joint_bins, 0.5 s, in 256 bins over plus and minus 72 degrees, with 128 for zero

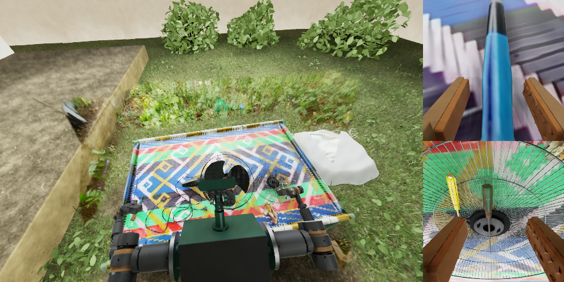R joints 151 -70 81 91 19 -83 8, 422 -573 159, 35 -1 -94, -1 100 -1, 38. L joints -141 -65 84 -56 -61 37 56, 503 684 16, 63 -14 -77, -22 -98 0, 36. Camera -115 33 1442, 68 -3 -73, -8 -100 -3

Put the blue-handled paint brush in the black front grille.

128 128 128 128 128 128 128 137 127 128 128 129 127 128 130 0
